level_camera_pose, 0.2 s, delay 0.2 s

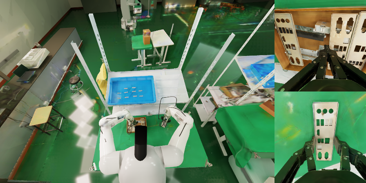R 319 1361 581, 6 99 12, -88 0 48, 46. L -68 1324 527, 15 98 15, -99 16 -5, 0. Camera 1373, -2 78 62, 100 3 0
R580840395506599512412500548046 L483831382515598515401516495000

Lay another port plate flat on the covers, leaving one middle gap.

R580840395506599512412500548000 L482819381516598515401516496015
